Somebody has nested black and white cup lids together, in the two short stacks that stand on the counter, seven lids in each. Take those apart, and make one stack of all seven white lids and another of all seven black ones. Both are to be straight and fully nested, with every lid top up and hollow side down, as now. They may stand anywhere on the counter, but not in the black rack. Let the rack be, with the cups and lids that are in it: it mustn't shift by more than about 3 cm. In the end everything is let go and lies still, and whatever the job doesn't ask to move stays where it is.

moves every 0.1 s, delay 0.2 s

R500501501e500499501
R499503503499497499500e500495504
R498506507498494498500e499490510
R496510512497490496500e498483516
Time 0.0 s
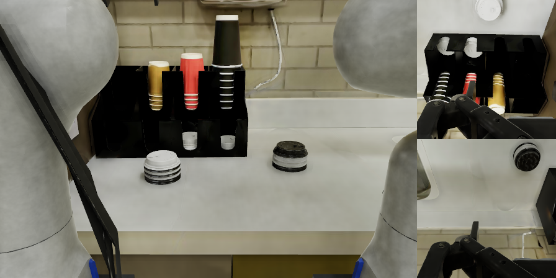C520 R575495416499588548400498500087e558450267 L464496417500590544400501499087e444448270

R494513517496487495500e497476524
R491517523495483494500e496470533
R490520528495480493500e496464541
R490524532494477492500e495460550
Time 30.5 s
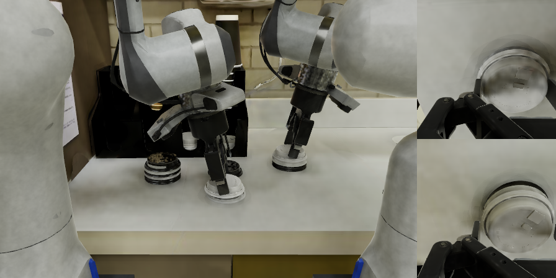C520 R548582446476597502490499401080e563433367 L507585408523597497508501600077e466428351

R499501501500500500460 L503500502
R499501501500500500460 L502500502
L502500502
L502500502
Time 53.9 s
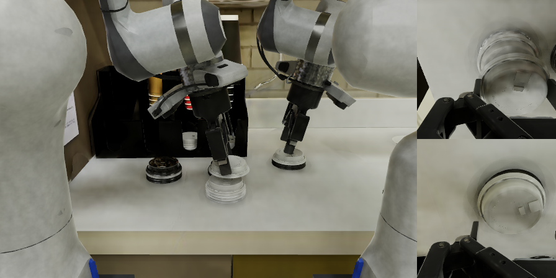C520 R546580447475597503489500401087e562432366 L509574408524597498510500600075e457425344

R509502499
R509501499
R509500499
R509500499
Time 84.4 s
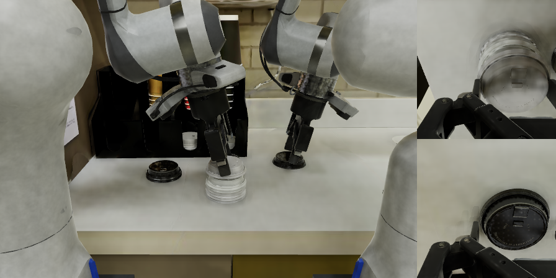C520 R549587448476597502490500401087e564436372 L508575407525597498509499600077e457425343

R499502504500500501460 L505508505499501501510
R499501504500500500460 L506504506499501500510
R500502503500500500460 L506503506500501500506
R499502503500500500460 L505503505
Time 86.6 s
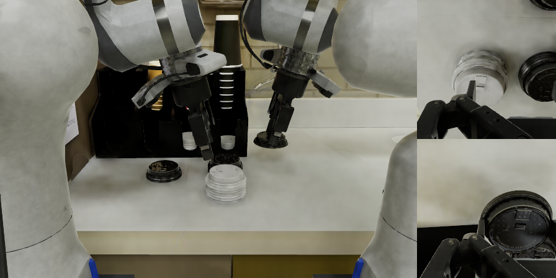C520 R534572444475597503491501400075e559429359 L498570418525597502499498600087e453424342

R467492477 L465493511498490500500
R461493477 L461493515498489500500
R470494481 L469493511498492500500
R469496483 L468498512498492500500
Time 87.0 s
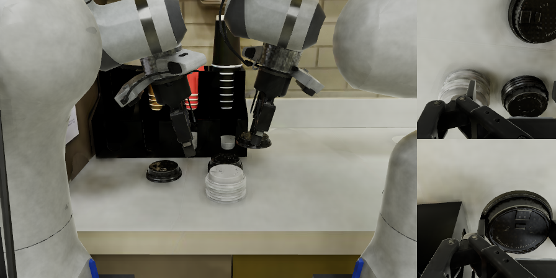C520 R523570438475597502492500400075e556428355 L487570423524597504489498599087e451424343

R470498486 L467502513497492500500
R474499488 L471504511497493500500
R480503492 L476514508497494500500
R487508496 L484520505497497500500
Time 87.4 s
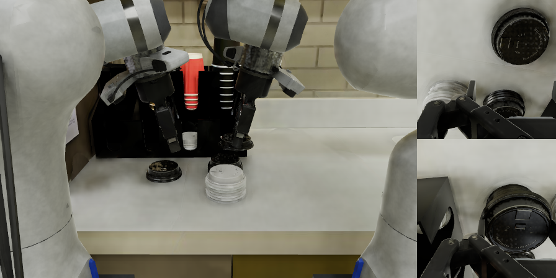C520 R513570435475597502492500400075e553428354 L478570429524597507480498598087e450424345

R493511499 L490523503498498500500
R496511500 L492520503
R497509501 L495518503
R498507501 L497515502
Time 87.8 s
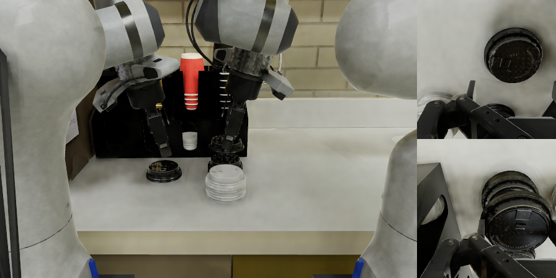C520 R508571434475597502491500400075e552428355 L474574430523597506476499597087e451426350

R498506501 L499512502
R498505500 L500511501
R498505500 L500510501
R498504500 L500509500
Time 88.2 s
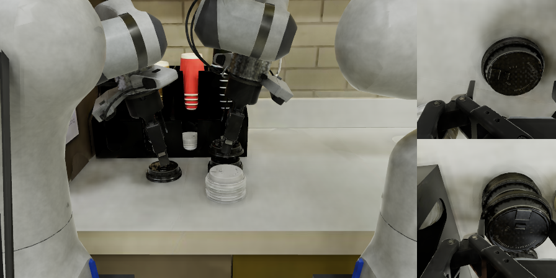C520 R508574435475597502490500400075e552429358 L472579431523597506476500597087e453427354

R499504500 L500509500
R499503500 L500506500
R499502500 L499503501
hold
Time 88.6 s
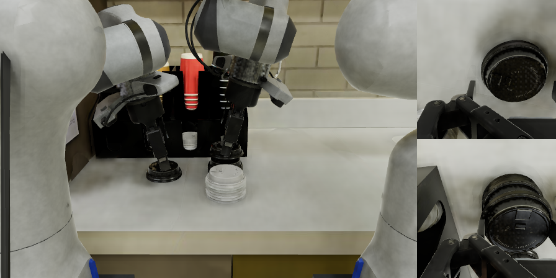C520 R508575435475597502490500401075e552429359 L473582431523597506476500597087e455428358

hold
L499498500
L499498500
L499498500
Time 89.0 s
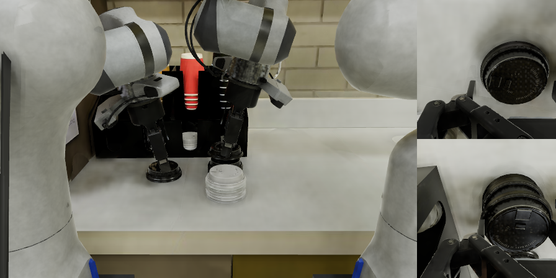C520 R508575435475597502490500400075e552430360 L473583431523597506476500597087e456429359

L499498500
R502500500 L499498499
R502500500 L499498499
hold
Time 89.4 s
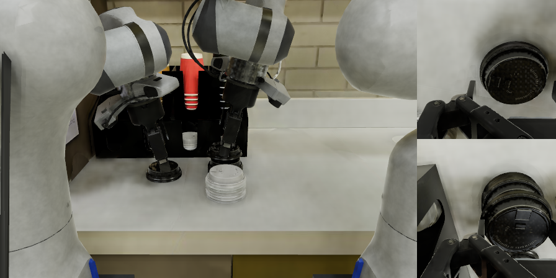C520 R507575435476597502490500401075e552430360 L473583431523597506476500597087e456429359

hold
L500498499
L500498499
R500506500 L500504501
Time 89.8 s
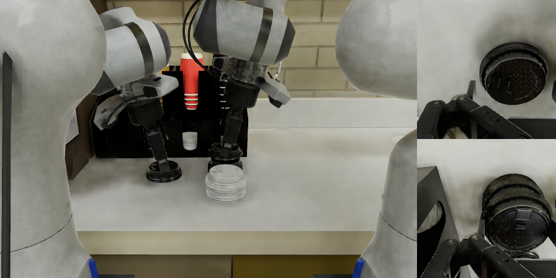C520 R508576435476597502490500401075e552430360 L472583431523597506476500597087e455429359

R500512501 L500510503
R500516501 L500511503
R500518501 L499512503
R500514501500499500514 L499510503499500501460
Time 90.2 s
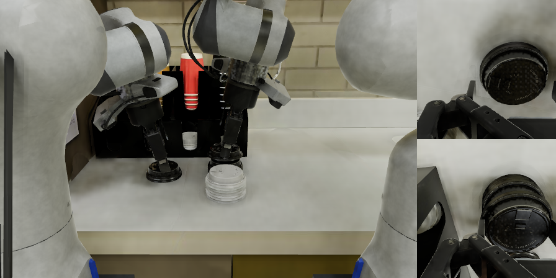C520 R508577435476597502489500401075e552430361 L473583431524597506476500597087e455429359

R500509502500499500513 L499507503499500501460
R499504503500499501513 L499505503500500500460
R499501503501499501508 L499504503500500500460
R499500503 L499504502500500500460
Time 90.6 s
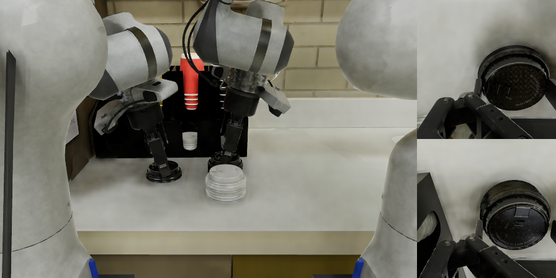C520 R508580434476597502489499401079e552432364 L473585431524597506476500597075e456430361

R500500502 L499504502499500501460
L500504501499500501460
L500504501
L499504501
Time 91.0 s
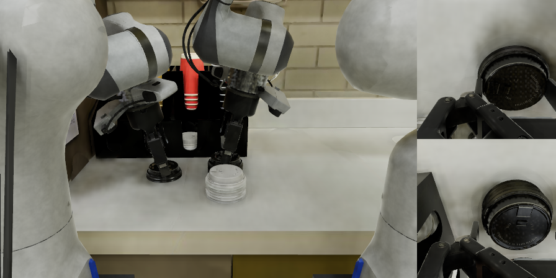C520 R508580435476597502489500401087e552432364 L472585432524597506476500597073e456430362

L499504501
L499504501
R500493499 L499493498
R501484498 L498483496
R504474498 L501471495
R507464497 L505459494
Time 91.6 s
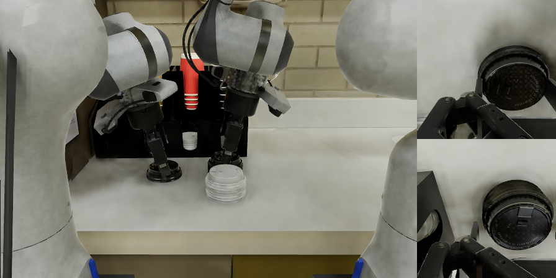C520 R508580435476597503490500400087e552432364 L472585432524597506476500597073e456430361

R520461496 L518455492
R532461496 L529455490
R537467495 L532463489
R544475494 L537473489
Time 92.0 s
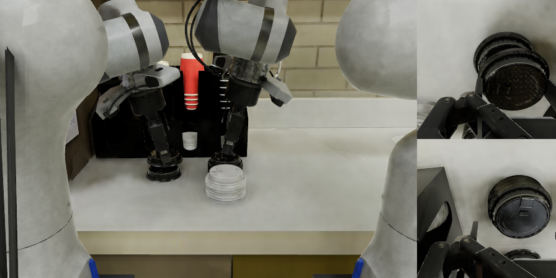C520 R509574437476597504490501401087e552429359 L474577434523597507477499597073e453428355

R548481493 L540482491
R548486492 L541487492
R549489492 L543491496
R549492493 L544494499
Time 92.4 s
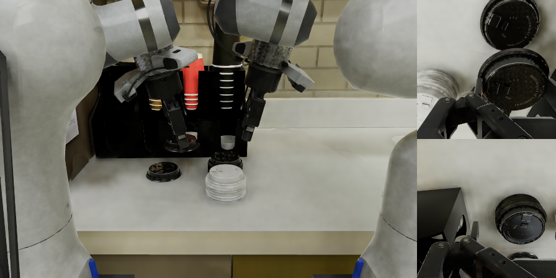C520 R521568439476597504490502401087e555427352 L485569434524597507477498597073e452425349

R547493493 L543497501
R543494493 L540502501
R537494492 L535505502498498501490
R531493492 L529507502498498502490
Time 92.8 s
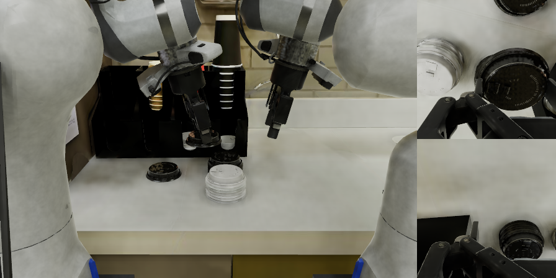C520 R536567440476597504490502401087e558426351 L498566434525597507477499597073e455426349

R523493491 L522507502
R517493491 L516510503
R512493491 L511511503
R509493491 L508512502
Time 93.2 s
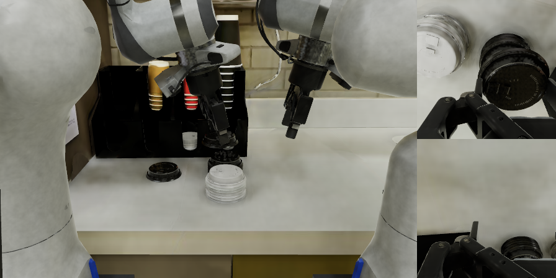C520 R545567440476597504489502401087e559426351 L506567434525597506476500597073e458427351

R507493491 L507512502
R505493491 L506511501
R504493491 L505511501
R503492491 L505511501
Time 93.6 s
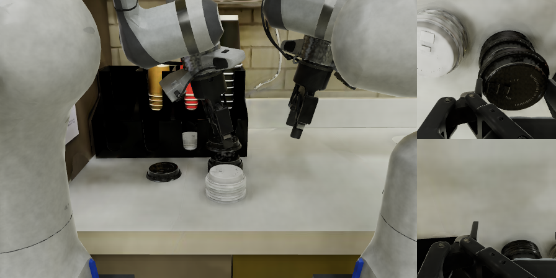C520 R548567440476597504490502401087e560426350 L508570434524597506477500597073e460428354

R503492491 L504510501
R503493493 L504508501
R502495493 L504505501
R502496493 L504503501
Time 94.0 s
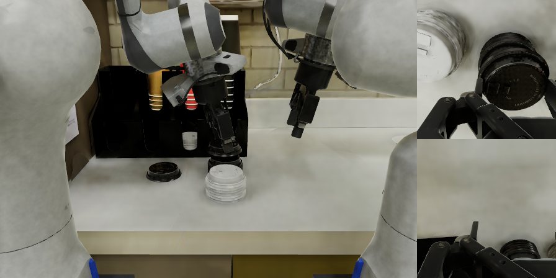C520 R548566440476597503490501401087e560426350 L508573434523597506477500597073e461429356

R502497493 L504501500
R502497493 L504501500
R502497493 L504501500
R502497493 L503501500
R502497493 L503501500
R502497494 L503501500
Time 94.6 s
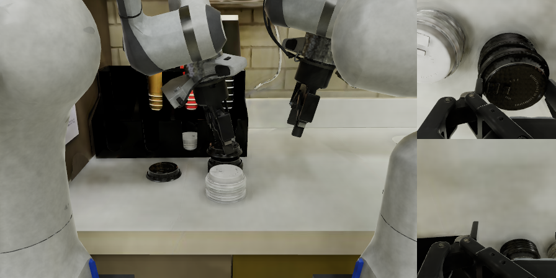C520 R548566439476597503490501401087e560426349 L508574435523597506476500597073e462429357

R502497496 L503501500
R501498497 L503501500
L503501500
L503501500
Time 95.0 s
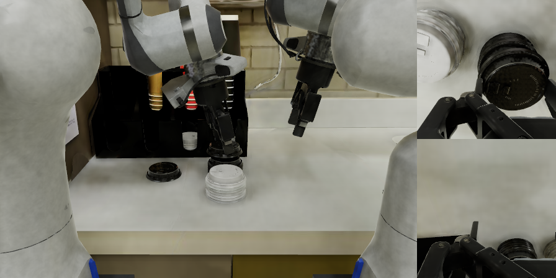C520 R548565438475597503490500401087e560425348 L509573435523597506476500597073e462429357

L502501500
hold
hold
hold
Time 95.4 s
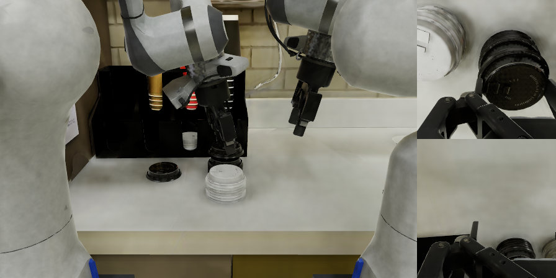C520 R548565438475597503490500401087e560425347 L510574435523597506476500597073e462429357

hold
hold
hold
hold
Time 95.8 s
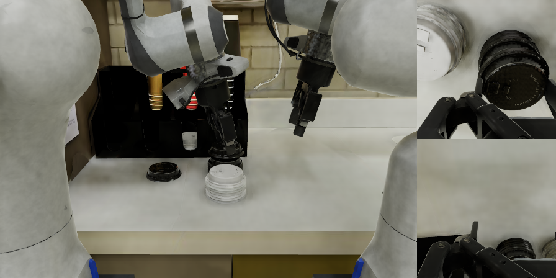C520 R548565438475597503490500401087e560425347 L509574435523597506475500597073e462429357

hold
L500505500
L501511500
L501515500
L501517500
L502513501500502500515
L502508501501503499515
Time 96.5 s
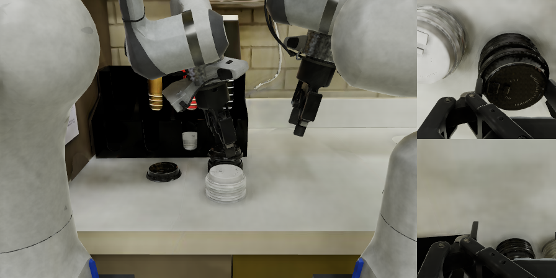C520 R548565437476597503490500400087e560425347 L509576435523597506473500596073e463430358

L502503502501503499515
L501501502501503499510
L501500501501503499500
R500500502 L500500501501503499500
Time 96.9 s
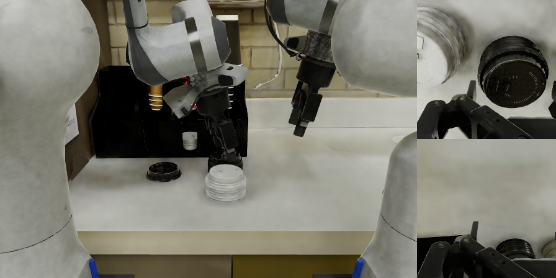C520 R548565437476597502490500400087e560425347 L509579435523597506473500596087e464431360

R500499502
R500499502
R500499502
R500500502
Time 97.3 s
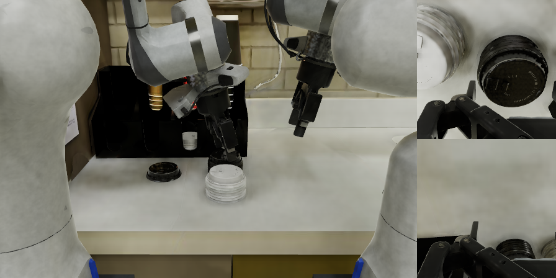C520 R548565437476597502490500400087e560425348 L510579435523597506473500596087e464431360

hold
L498492499
L498484498
L495475497
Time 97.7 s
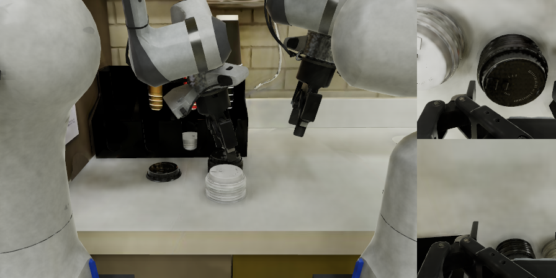C520 R548565437476597502490500400087e560425348 L510578435524597506475500597087e464431360

L492467495
L477469492
L461473488
L463481486497499501500
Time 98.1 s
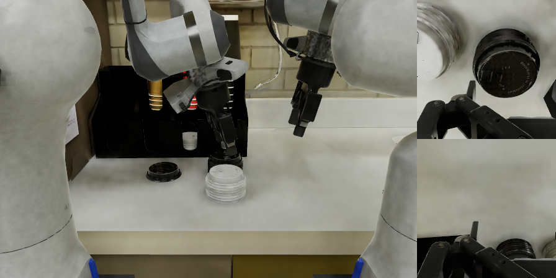C520 R548565438475597502490500400087e560425348 L510574437525597508476498597087e462430358

L458487484497500502500
L456491483498501502500
L457493483498502501500
L453496483
